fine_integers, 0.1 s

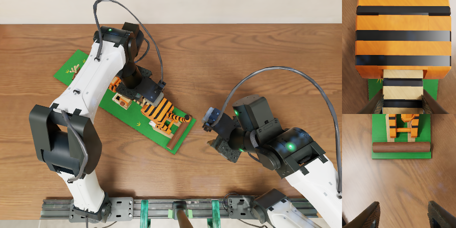R 199 -96 188, 26 41 -87, 84 -54 -1, 46. L 345 120 148, -14 -20 -97, -84 54 1, 31. Camera 65 33 784, 33 -1 -95, -1 -100 0
19900,-9581,18838,-24807,-13466,-6382,4631,34453,11960,14776,14053,-25565,1638,3122

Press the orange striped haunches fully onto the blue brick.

19899,-9581,18836,-24807,-13466,-6381,4588,33395,12298,13488,14374,-25673,554,0
